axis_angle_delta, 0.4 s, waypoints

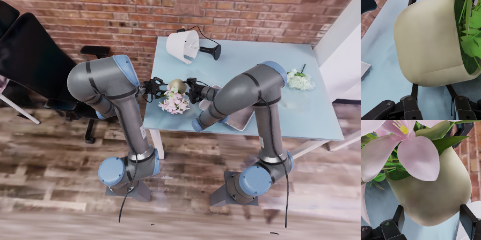R 566 17 78, 54 68 -50, 53 18 83, 70. L 580 133 42, 42 -77 -47, -84 -13 -53, 35. Camera -172 11 1047, 46 2 -89, 6 -100 1

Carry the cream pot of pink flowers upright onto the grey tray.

right position: -0.1 0.2 2.8; rotation: -0.24 0.20 0.95 0.3; gripper: 7.0
left position: 0.0 -0.2 2.8; rotation: -0.68 0.04 -0.74 0.3; gripper: 3.4
